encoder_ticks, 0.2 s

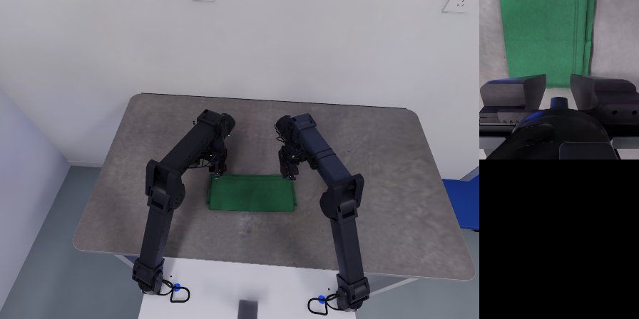R joints 24 134 132 -90 -5 111, 395 -104 102, -11 7 -99, 99 7 -10, 30. L joints -24 128 121 -86 4 -116, 385 128 104, -10 -6 -99, -99 -6 10, 29. Camera -138 25 972, 55 4 -83, 8 -100 1
2315,3576,3548,1022,1990,3309,30,1774,3500,3421,1075,2099,725,29

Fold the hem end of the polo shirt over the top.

2304,3570,3536,1079,1992,3298,30,1786,3563,3519,1040,2100,739,30
